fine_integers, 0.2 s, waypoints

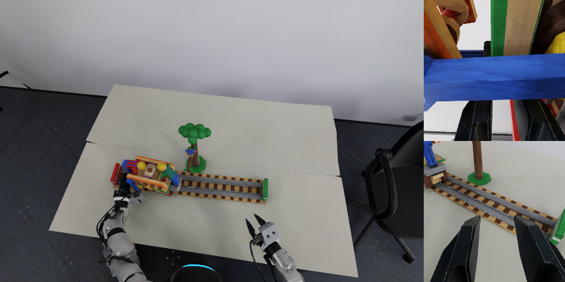R 268 -153 165, 80 53 -27, 55 -83 0, 30. L 417 339 73, 100 5 3, 3 -3 -100, 16. Camera 49 -21 1073, 49 3 -87, 9 -100 1
26782,-15269,16522,-21602,-6496,-16459,2967,41694,33894,7279,-12339,11370,-12089,1606

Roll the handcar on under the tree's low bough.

26786,-15273,16520,-21604,-6497,-16461,2954,41569,33833,7303,-12157,11501,-12204,3106
